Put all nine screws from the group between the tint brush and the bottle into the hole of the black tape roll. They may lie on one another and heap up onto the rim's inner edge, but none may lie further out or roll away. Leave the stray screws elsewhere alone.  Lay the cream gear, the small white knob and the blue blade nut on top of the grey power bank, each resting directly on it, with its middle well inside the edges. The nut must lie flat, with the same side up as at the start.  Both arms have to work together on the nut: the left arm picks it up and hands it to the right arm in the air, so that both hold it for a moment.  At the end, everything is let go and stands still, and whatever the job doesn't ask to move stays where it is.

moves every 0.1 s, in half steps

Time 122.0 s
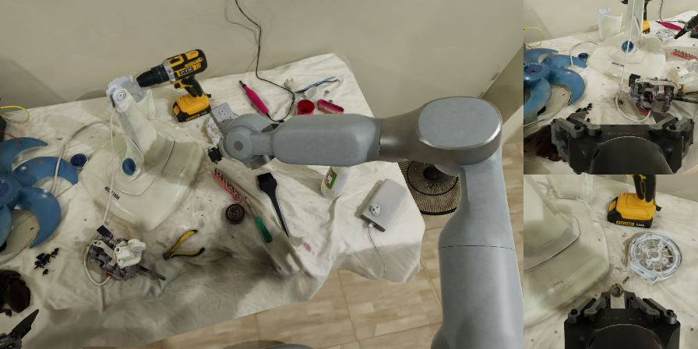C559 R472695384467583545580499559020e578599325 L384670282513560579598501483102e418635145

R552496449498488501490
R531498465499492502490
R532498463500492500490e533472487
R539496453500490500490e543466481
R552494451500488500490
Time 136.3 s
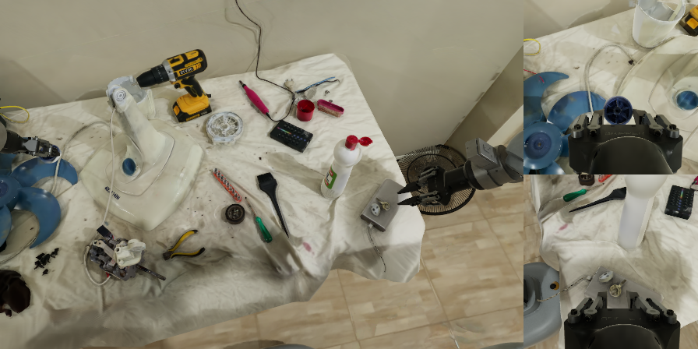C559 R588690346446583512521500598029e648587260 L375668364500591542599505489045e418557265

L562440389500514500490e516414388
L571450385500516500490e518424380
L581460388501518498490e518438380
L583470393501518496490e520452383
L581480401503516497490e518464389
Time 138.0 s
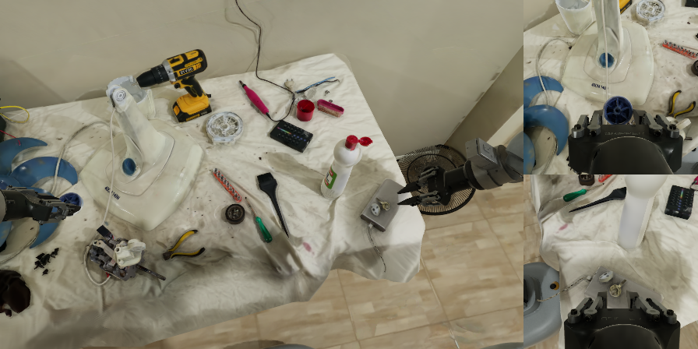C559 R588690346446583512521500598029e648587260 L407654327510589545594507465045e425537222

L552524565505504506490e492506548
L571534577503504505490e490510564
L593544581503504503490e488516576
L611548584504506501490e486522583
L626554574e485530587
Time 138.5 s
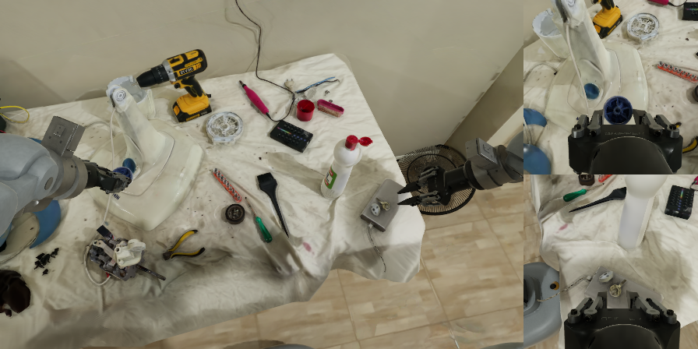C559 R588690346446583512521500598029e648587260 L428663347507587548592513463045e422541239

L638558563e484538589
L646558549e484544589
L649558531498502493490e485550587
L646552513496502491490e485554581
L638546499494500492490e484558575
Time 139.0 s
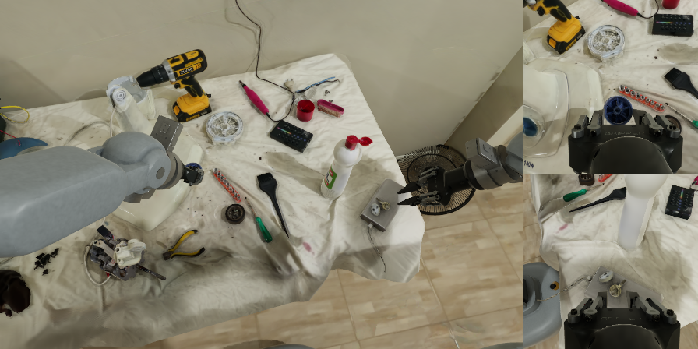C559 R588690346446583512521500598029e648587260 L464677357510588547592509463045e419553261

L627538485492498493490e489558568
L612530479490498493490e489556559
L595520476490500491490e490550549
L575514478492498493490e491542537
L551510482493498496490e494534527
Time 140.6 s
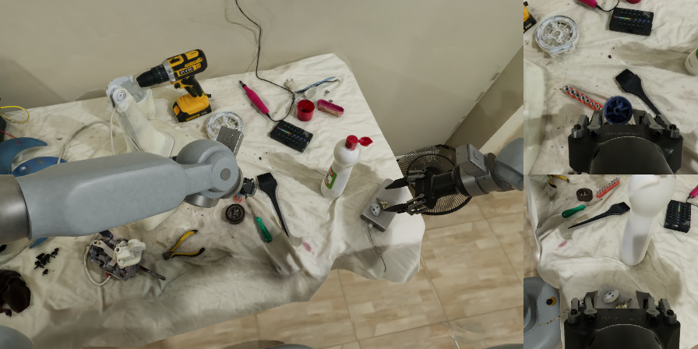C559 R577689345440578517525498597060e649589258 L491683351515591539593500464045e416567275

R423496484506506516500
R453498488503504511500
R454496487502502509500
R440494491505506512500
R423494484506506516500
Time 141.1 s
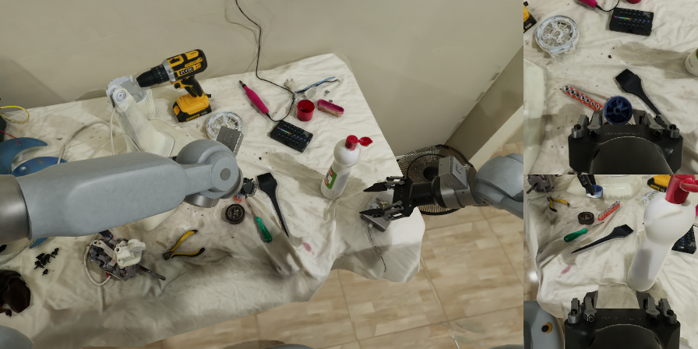C559 R564688343434572523530497595060e651592256 L491683351515591539593500464045e416567275

R452498486503502511500
R451496488504502509500
R440494493505506510500
R422492483502504513500
R450494487502502509500
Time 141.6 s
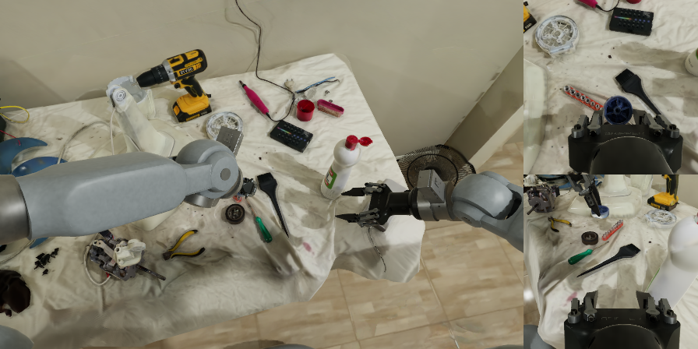C559 R548687340428564528534497594060e653601256 L491683351515591539593500464045e416567275

R451492490504504509500
R439492495505506512500
R423492486504504516500
R450494492504502509500
R450490494503504511500
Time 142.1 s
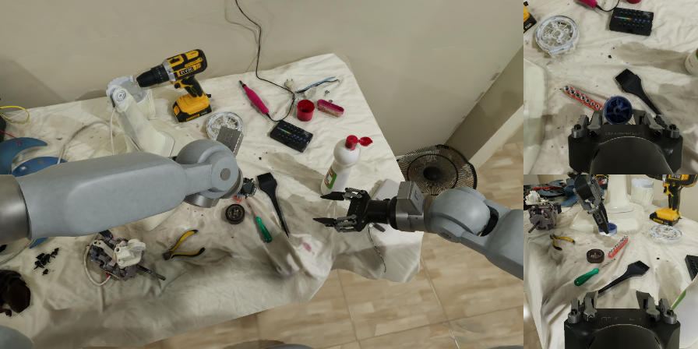C559 R535686338424556533538497592060e654617255 L491683351515591539593500464045e416567275

R437486502504508514500
R420484495505506518500
R448482499504504514500
R452484501504504514500
R441484510508508517500
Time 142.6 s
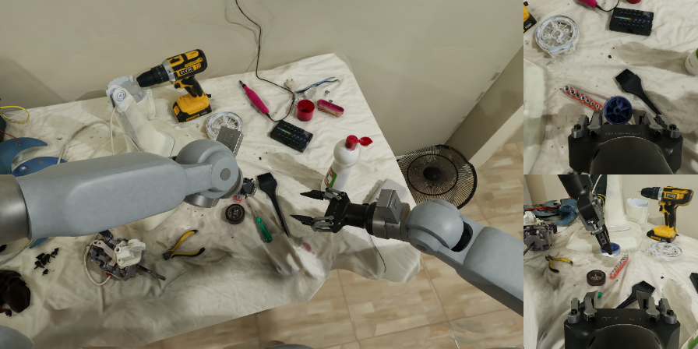C559 R520683339421546540544497590060e651642254 L491683351515591539593500464045e416567275

R424482505506508521500
R451488502504504514500
R461488505504504509500
R460490515504506507500e474544519
R455490510502504509500e473540521
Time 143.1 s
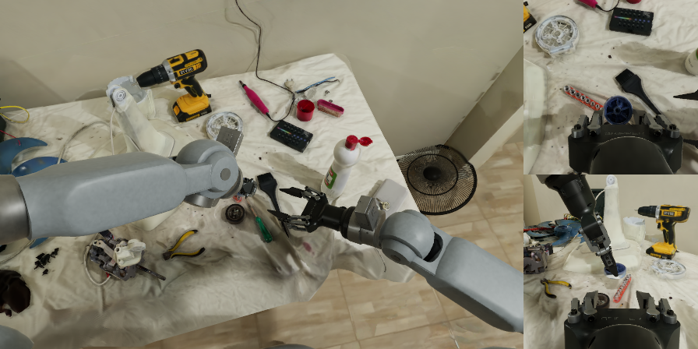C559 R508680341419535546549499587060e644659256 L491683351515591539593500464045e416567275

R464492508502502507500
R472496509502502507500
R485498508
R489500509
R488502511501502502500e494502513
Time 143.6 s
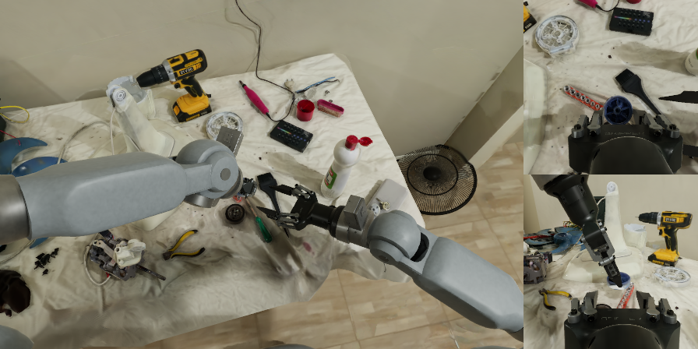C559 R502679343418531547550500587060e640665258 L491683351515591539593500464045e416567275

R487504509503504505500e497500512
R490506507
R492504506
R491502508501502502500
R491502508
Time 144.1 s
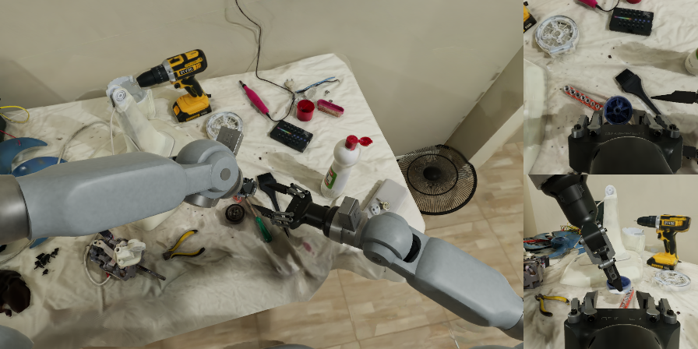C559 R499679344418529549551500586060e638666260 L491683351515591539593500464045e416567275

R494504507
R498502506
R499502504
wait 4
R485508514
R472512523
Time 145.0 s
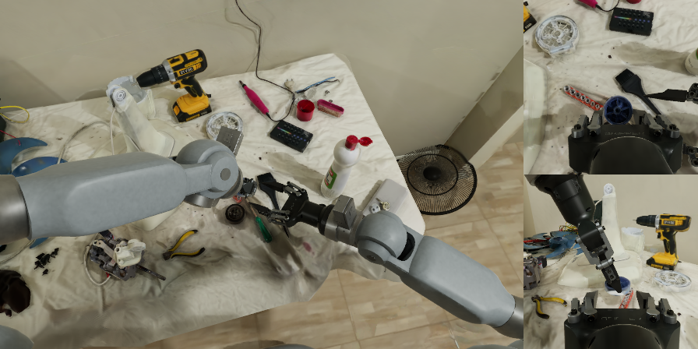C559 R497680346418529549552500586060e636669262 L491683351515591539593500464045e416567275

R475510520
R479508515
R480508513499500502500
R480506511
R485504508e494498519
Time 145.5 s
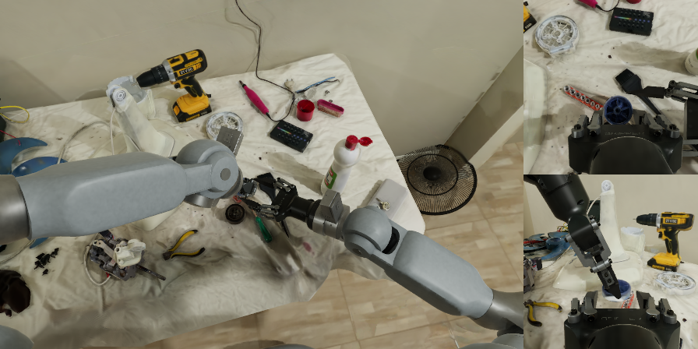C559 R492682350418528550552501586060e630674266 L491683351515591539593500464045e416567275

R490504507e498492520
R492504506
R492504506
R490502505
R490502505
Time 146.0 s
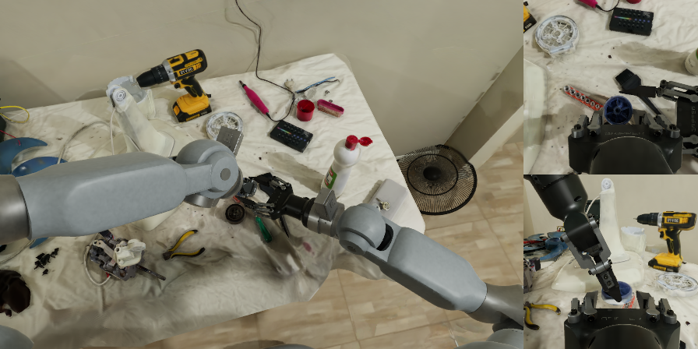C559 R489683352418528549552500586060e629674269 L491683351515591539593500464045e416567275

R492502506
R495502503500500500460e503492511
R498502501500500500460e505490510
R500500500500500500460
R502500501500500500460
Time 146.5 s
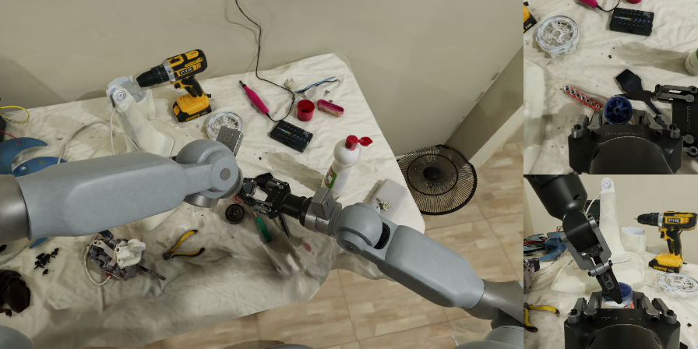C559 R488683352418528549552500586045e629673271 L491683351515591539593500464045e416567275

R502500501500500500460
R502500501500500500460
hold
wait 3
L501500498500500500514
L501500498500500500513
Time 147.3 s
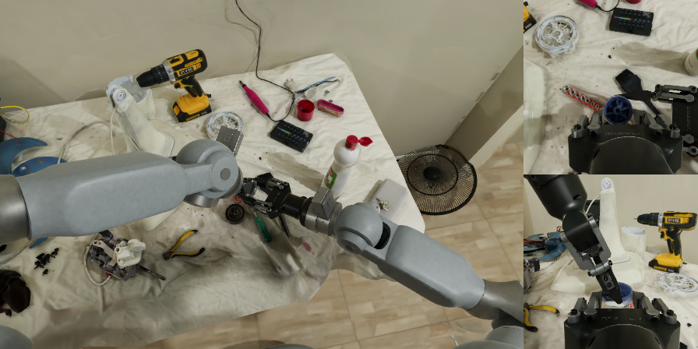C559 R489683352418528549552500586045e629673271 L491683351515591539593500464050e416567275

L500500500500500500511
hold
hold
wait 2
L499488498
L498478493
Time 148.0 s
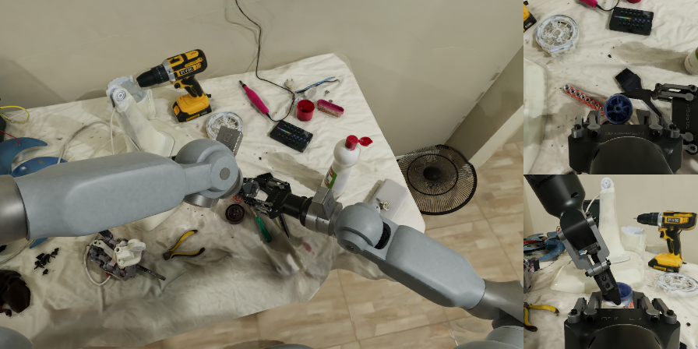C559 R489683352418528550552500586045e629673271 L491682350515591539594500465056e416567275

L498470493
L498474493
L498474493
L498472493
L498470493
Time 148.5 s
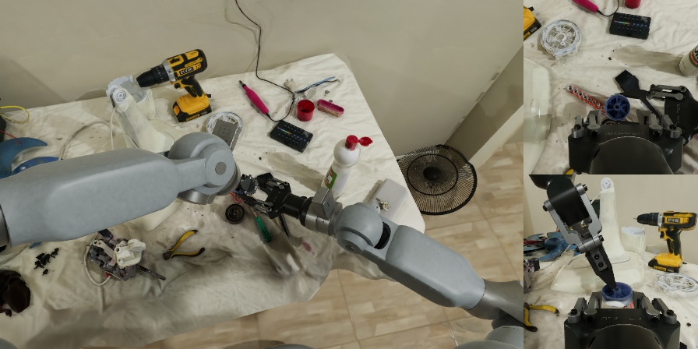C559 R489683352418528550552500586045e629673271 L490675348515591539594500465056e415563271

L498470493
L499478496e508478481
L497478495e510476480
L496476493
L498482493
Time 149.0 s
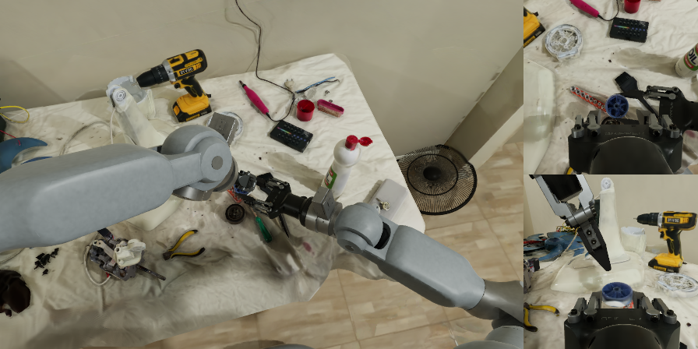C559 R489683352418528550552500586045e629673271 L490670347515591539594500465056e416559266

L499492498
hold
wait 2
R529502494
R558506486
R545506488
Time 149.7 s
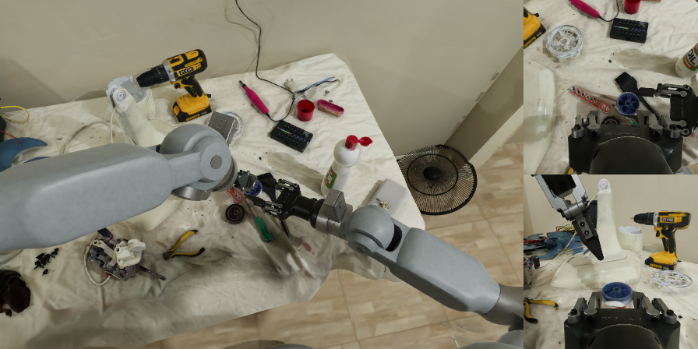C559 R495684351418528550552500585045e635668267 L490669347515591539593500464056e415559266

R544506486
R558502481
R574510482
R543506488
R545506488501498498490
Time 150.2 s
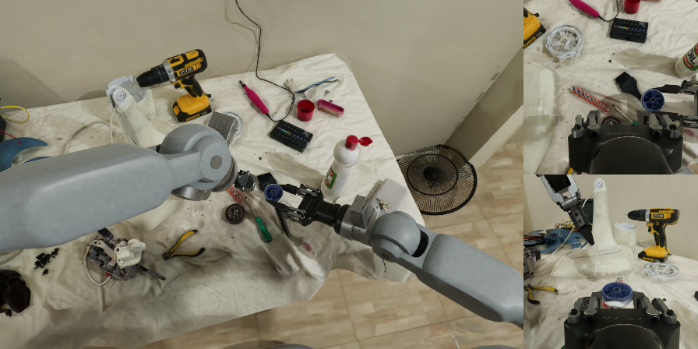C559 R508685348418527550552500586045e644656259 L490669347515591539593500464056e415559266

R558502486
R574510488e537428465
R546510491e522458475
R549510496498498499490
R562506495
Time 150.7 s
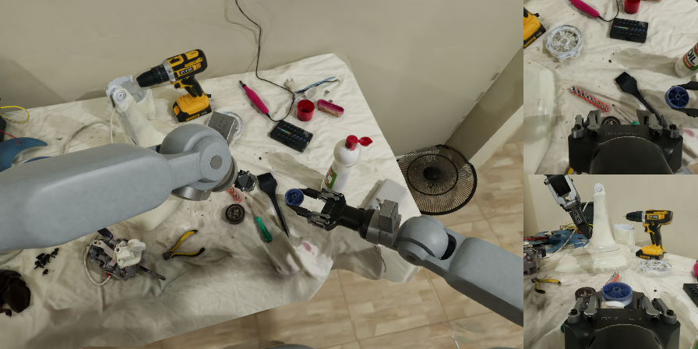C559 R522685346416526548550501587045e651641254 L490669347515591539593500464056e415559266

R579512500
R551510496
R550512500
R562506501
R577512506
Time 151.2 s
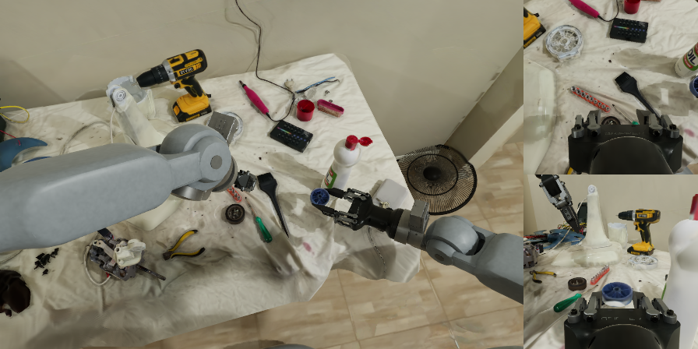C559 R538686346416526548550501587045e655621255 L490669347515591539593500464056e415559266

R549512502
R549514502499498496490
R561506505
R580512513
R552510507e492460512
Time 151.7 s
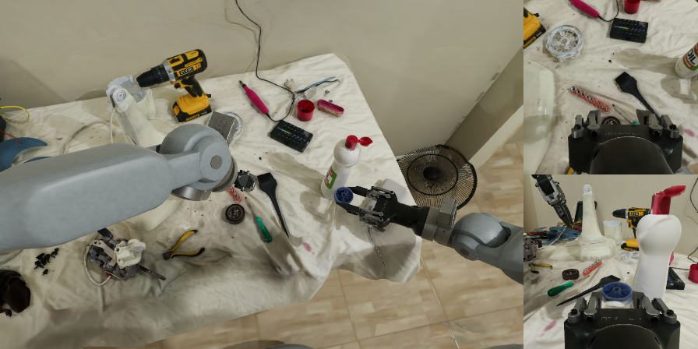C559 R552687348416527547549500587045e654607257 L490669347515591539593500464056e415559266

R552510509e495470511
R561504512
R577508520499500498490
R550506515
R552504515
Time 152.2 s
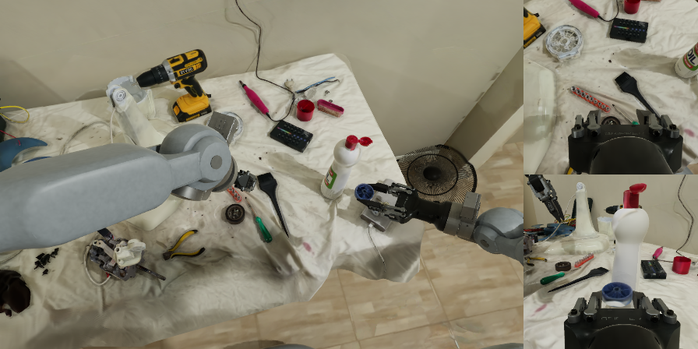C559 R564688350416528547549500587045e653602258 L490669347515591539593500464056e415559266

R561502514
R577506520
R552504513e505512491
R552504513501500498490e505518489
R560502515
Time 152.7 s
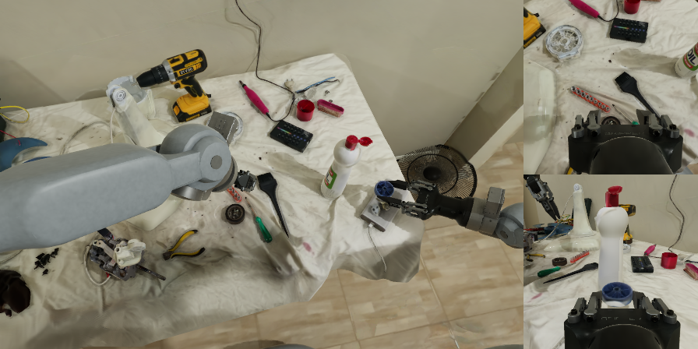C559 R579689353415528546548501588045e653605257 L490669347515591539593500464056e415559266

R576504524
R567514522500500500490
R556520523
R535514516
R514516515
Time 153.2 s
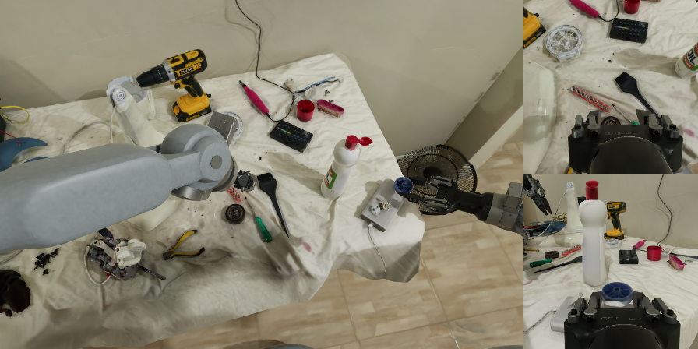C559 R592692358415528546548501588045e655613256 L490669347515591539593500464056e415559266

R503526511
R500520506
R498514508
R493516508
R492518506
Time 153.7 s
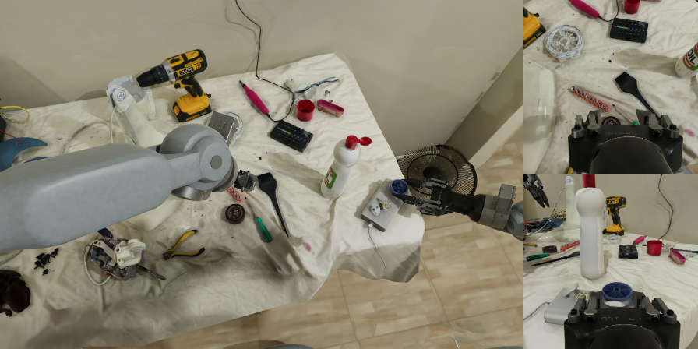C559 R591698359415528545547501588045e655622254 L490669347515591539593500464056e415559266

R496510505
R498508506
R496508505
R496508505
R496508505
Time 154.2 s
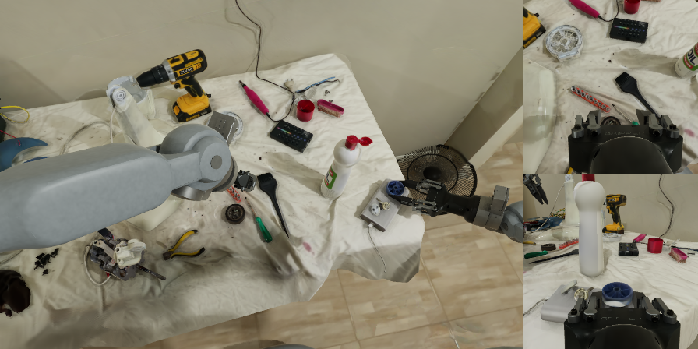C559 R590701360415528545547501588045e654626254 L490669347515591539593500464056e415559266

R496508505
R497508503
R499504504
R501502502500500500514
R501500502502500499510
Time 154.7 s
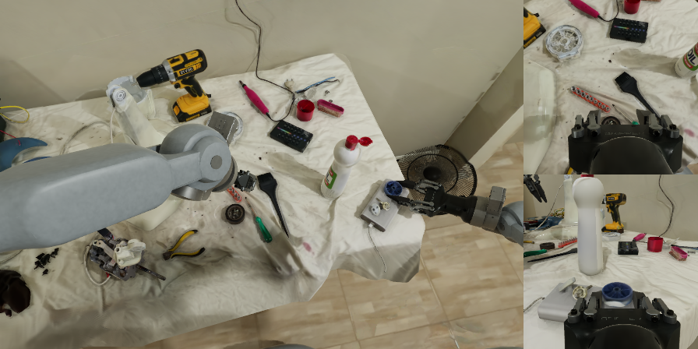C559 R589702360415528546548501588045e654628254 L490669347515591539593500464056e415559266

R502500501501500498508
hold
Re499506496
Re499508496
hold
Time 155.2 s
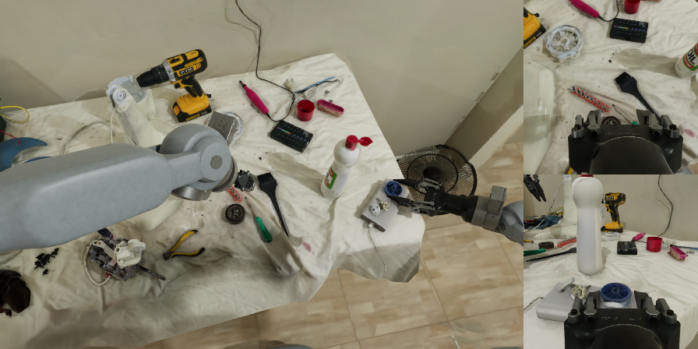C559 R590702361416528546548500588054e654629253 L490669347515591539593500464056e415559266

hold
hold
hold
hold
R507470496
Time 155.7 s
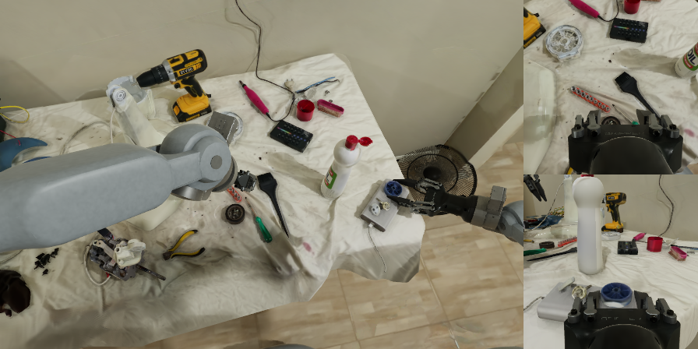C559 R590702360416528546548500588054e654629253 L490669347515591539593500464056e415559266

R515442490
R537426482
R551430469
R546454470
R536472477
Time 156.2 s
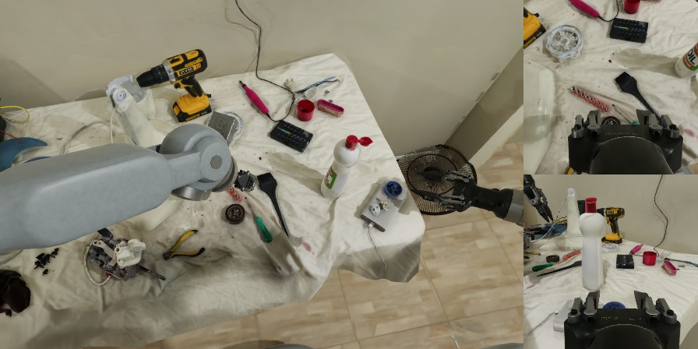C559 R599684356415528546548500588054e653602258 L490669347515591539593500464056e415559266

R517486486
R507496498
Re504508495
Re504510495
hold
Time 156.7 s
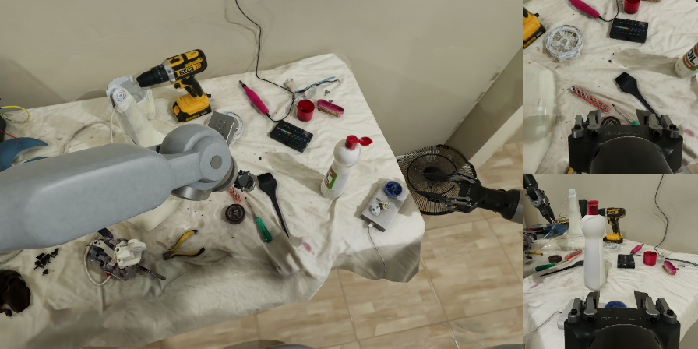C559 R600683354415528545547501588054e652599258 L490669347515591539593500464056e415559266

hold
hold
hold
hold
hold
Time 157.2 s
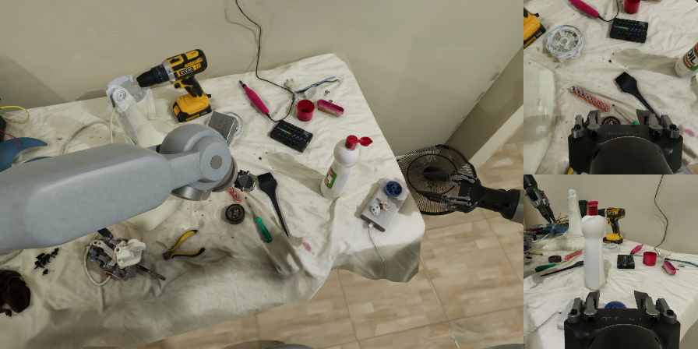C559 R600683355415528545547500588054e652599258 L490669347515591539593500464056e415559266

hold
hold
hold
hold
hold
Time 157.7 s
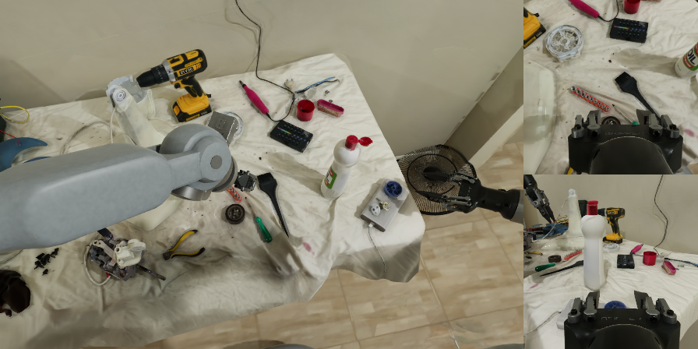C559 R600683355416528546548500588054e652599258 L490669347515591539593500464056e415559266

hold
hold
hold
hold
hold
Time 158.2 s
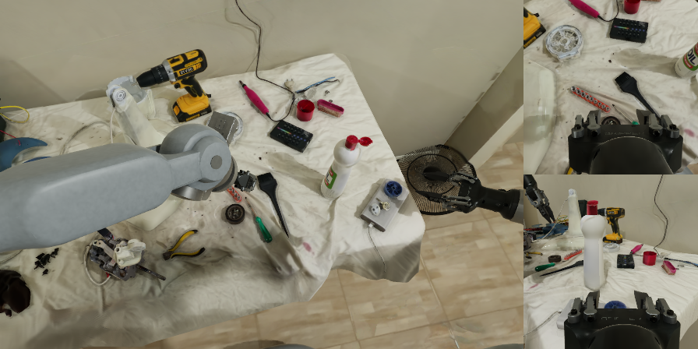C559 R600683355416528546548500588054e652599258 L490669347515591539593500464056e415559266

hold
hold
hold
hold
hold
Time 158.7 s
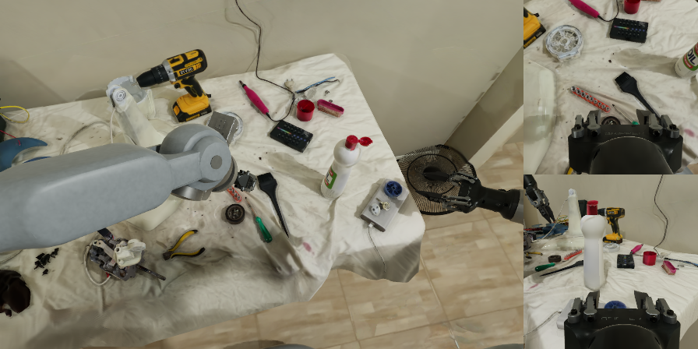C559 R600683355416528546548500588054e652599258 L490669347515591539593500464056e415559266

done
